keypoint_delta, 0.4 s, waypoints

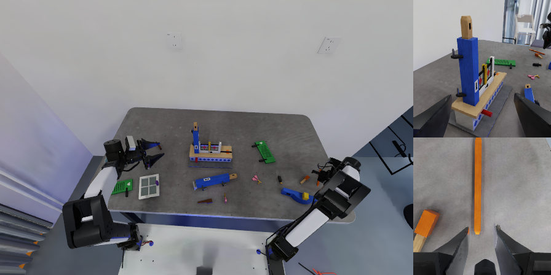R 628 840 397, 16 95 28, 86 0 -51, 24. L -209 647 461, 88 15 44, 45 -1 -89, 64. Camera 890, 1 77 64, 100 -1 0

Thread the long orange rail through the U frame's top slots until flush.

R519493536460512437460512437 L499501499503498497498500504
